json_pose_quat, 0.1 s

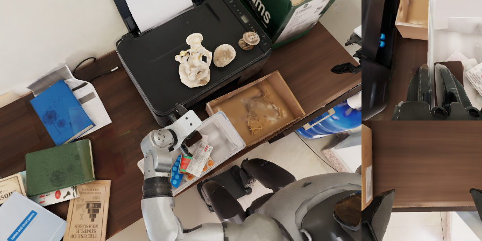R 280 -374 173, 37 -4 -93, 11 -99 8, 81. L 297 133 131, 9 -68 -73, -99 -13 -1, 6. Camera 165 225 763, 26 -11 -96, -42 -91 -1
{"right": {"position": [0.280, -0.374, 0.173], "rotation": [0.032, 0.980, 0.061, 0.186], "gripper": 0.081}, "left": {"position": [0.297, 0.133, 0.131], "rotation": [0.242, 0.697, -0.614, 0.280], "gripper": 0.006}}

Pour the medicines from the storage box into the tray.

{"left": {"position": [0.301, 0.113, 0.135], "rotation": [0.241, 0.693, -0.618, 0.283], "gripper": 0.000}}
